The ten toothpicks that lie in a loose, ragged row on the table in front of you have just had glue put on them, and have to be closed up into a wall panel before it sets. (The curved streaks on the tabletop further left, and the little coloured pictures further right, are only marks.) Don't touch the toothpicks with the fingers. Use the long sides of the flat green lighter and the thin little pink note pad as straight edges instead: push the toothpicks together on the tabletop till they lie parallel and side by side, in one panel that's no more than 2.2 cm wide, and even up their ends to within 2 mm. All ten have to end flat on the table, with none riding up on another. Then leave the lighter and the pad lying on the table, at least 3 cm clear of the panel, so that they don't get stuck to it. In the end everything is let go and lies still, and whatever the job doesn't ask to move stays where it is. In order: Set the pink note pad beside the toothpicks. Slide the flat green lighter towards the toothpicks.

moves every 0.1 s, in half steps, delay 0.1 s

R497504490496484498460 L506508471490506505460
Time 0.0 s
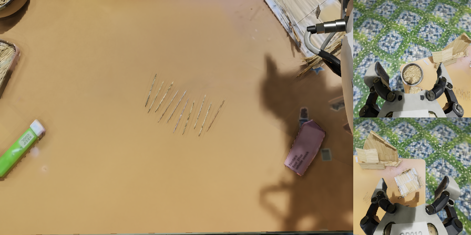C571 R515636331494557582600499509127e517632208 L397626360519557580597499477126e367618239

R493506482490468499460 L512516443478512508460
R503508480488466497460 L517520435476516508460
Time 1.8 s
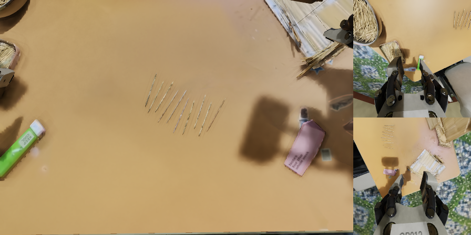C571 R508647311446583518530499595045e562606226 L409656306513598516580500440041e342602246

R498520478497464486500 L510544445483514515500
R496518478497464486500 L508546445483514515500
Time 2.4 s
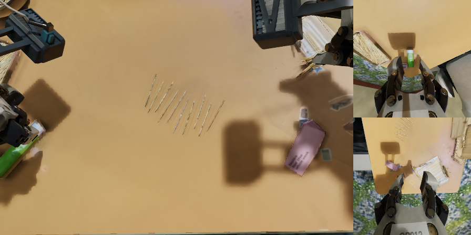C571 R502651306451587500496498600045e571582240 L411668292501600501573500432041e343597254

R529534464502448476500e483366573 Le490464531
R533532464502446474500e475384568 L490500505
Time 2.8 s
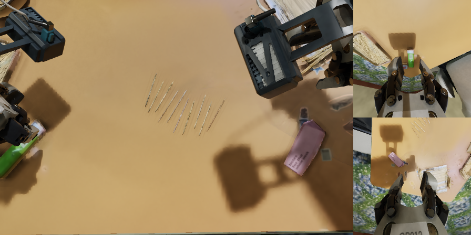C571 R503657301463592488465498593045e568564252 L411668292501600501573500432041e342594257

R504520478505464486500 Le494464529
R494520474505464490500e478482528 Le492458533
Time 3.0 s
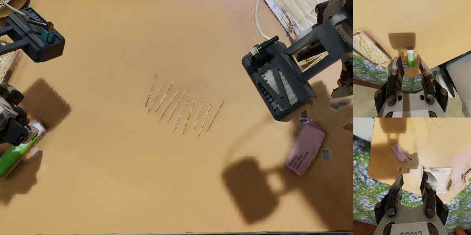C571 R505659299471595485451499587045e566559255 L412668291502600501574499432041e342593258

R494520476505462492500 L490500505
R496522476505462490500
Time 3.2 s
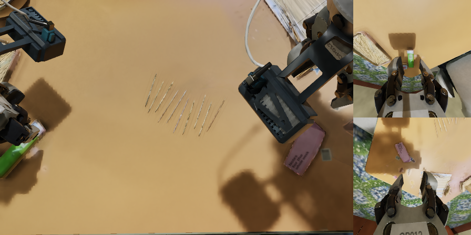C571 R504661296477596484440499580045e564558258 L412667292501600501573500432041e341590260

R492522476505464492500
R492520474506466494500e472472528 Le498466526
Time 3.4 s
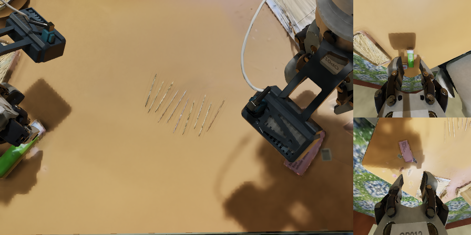C571 R504663295483597484429499571045e562557260 L411668292501600501573500432041e341589261

R494518478506472496500e470464528 Le498462528
R503514484506476494500 L494498504
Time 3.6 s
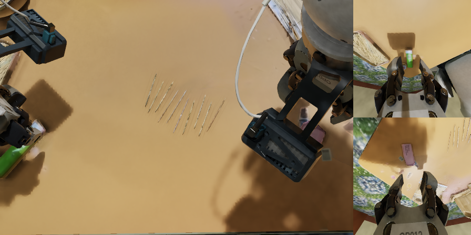C571 R503666292486598484422499562045e559555263 L412668292502600501574499432041e341587262

R501508490502488496500
R497506490502490498500
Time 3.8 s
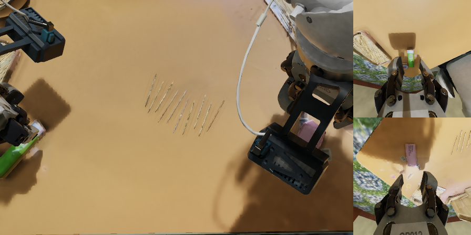C571 R503667291489598485418499557045e558553265 L411668292501600501573500432041e341586263

R497508490504484498500e470468522 Le501472520
R497510488504482498500e462462527 Le502470522
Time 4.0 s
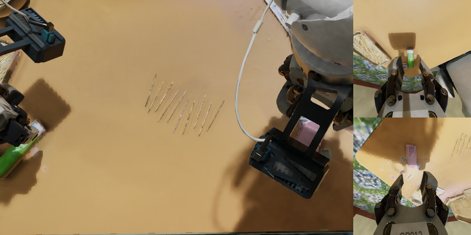C571 R502667291490598486415499553045e556552266 L412668291501600501574499432041e341585264

R505510490504482494500 L494500504
R503508492502488496500
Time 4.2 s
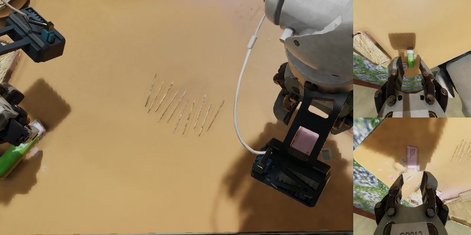C571 R502668290492599487412499547045e553549268 L411667292501600501573500432041e341583265

R500504494
Re488488507
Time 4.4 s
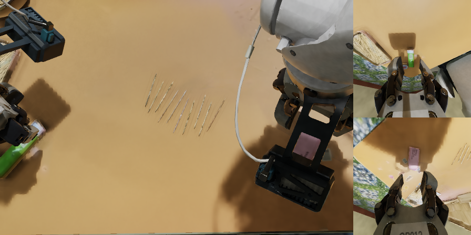C571 R502669289493599487410500544045e551548269 L411668292501600501573500432041e341583266

Re488488505
hold
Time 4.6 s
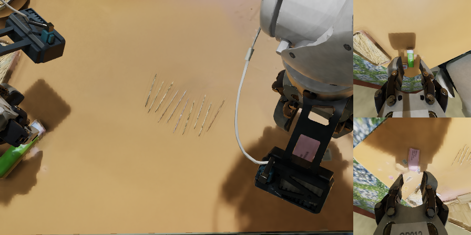C571 R502669289493599487410500544045e551547269 L411668292501600501573500432041e341582266

hold
hold
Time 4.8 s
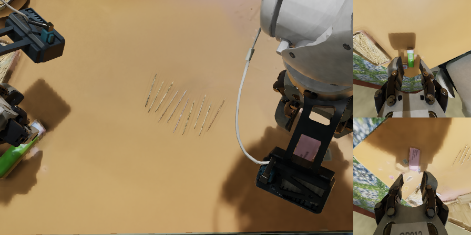C571 R502669289494599487410500544045e550547270 L411668292501600501573500432041e341582266

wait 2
R496514494 L498516502
R491526491 L496528502
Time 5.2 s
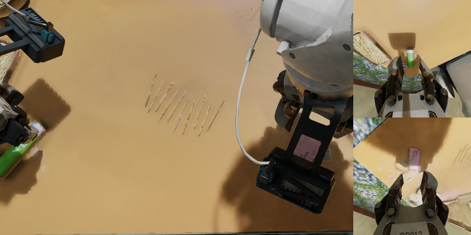C571 R502670289494599487410500544045e550547270 L411668292501600501574500432041e341582266

R491528489 L498532498
R492522495e481504515 L500524496
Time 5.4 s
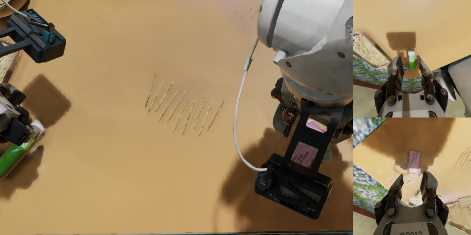C571 R501672287494599487410500544045e549549271 L411671293501600501574500433041e341583266

R494518496e479500516 L500520496e507498508
R502516498 L502518498e507496510
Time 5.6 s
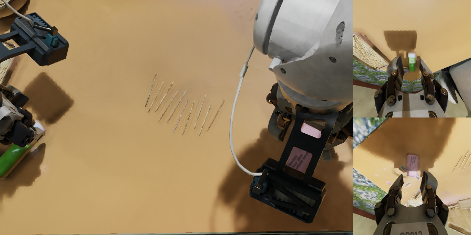C571 R500674287493599487410499544045e547550272 L410673292501600501574500433041e342583266

R502516500 L500516500
R502516500 L502514500
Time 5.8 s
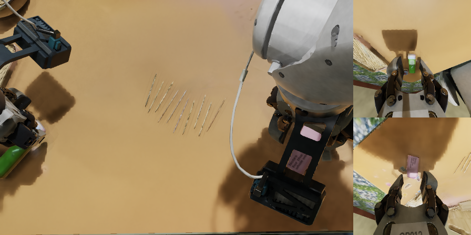C571 R500676286493599487410500544045e546550273 L410675292501600501574500432041e342583267

R502510500 L502510498
R502510500 L502510496
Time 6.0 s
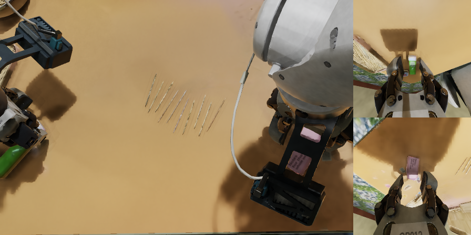C571 R500677286493599487410500544045e546551273 L410676293501600501574500433041e343583267

R500512502 L502512498
R500510502e488500507 L504508498
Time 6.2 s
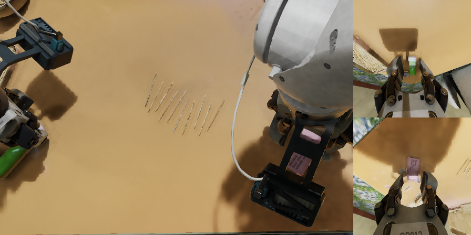C571 R500678286493599487410500544045e546551274 L410677293501600501574500433041e343584267

R500504504e490496505 L504504498
R504500504 L502502498
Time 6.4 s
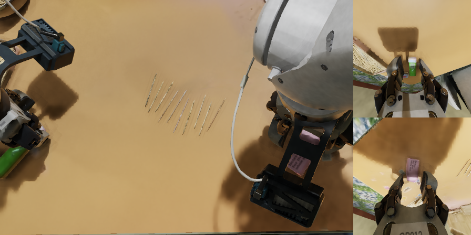C571 R500679286493599487410500544045e545552274 L410678293501600501574500433041e343584267

R504500504
R502502504
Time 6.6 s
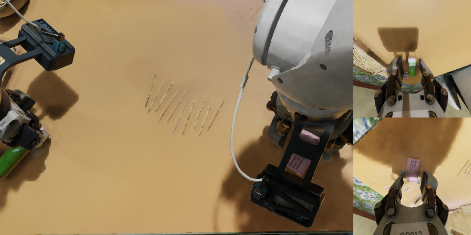C571 R500679286493599487410500544045e545551274 L410678292501600501574500432041e343584267

R502502502
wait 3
R502500502502500500467 L502500500500502500467
R502500502502500500467 L502500500500502500467
